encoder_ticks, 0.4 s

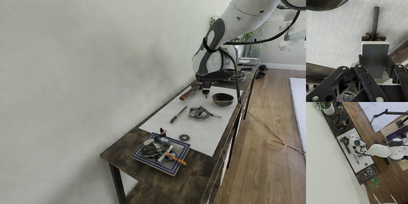R joints 0 57 -38 -96 34 164 21, 603 -467 64, 17 -45 -88, 94 35 0, 37. Camera 384 427 408, 50 -74 -45, -84 -53 -7
2048,2694,1617,955,2434,3918,2282,37

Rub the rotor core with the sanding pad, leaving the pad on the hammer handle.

2106,2646,1633,827,2460,3998,2267,0
